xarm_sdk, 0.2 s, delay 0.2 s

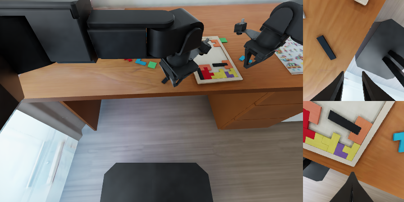R 562 -308 64, -1 0 -100, 54 -84 -1, 0. L 492 -43 67, 0 -1 -100, -88 -48 1, 30. Base. Camera 219 25 409, 50 0 -87, 0 -100 0
right.set_servo_cartesian([561.6, -307.7, 63.8, -179.7, 0.5, 33.0])
right.set_gripper_position(0)
left.set_servo_cartesian([492.0, -43.3, 67.1, 179.6, -0.2, -61.2])
left.set_gripper_position(258)
base.move(0.0, 0.0, 0.0)

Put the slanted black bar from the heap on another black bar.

right.set_servo_cartesian([561.6, -307.7, 63.8, -179.7, 0.4, 33.0])
left.set_servo_cartesian([492.1, -43.3, 67.2, 179.6, -0.2, -61.2])
left.set_gripper_position(241)
base.move(20.5, 3.8, -0.2)
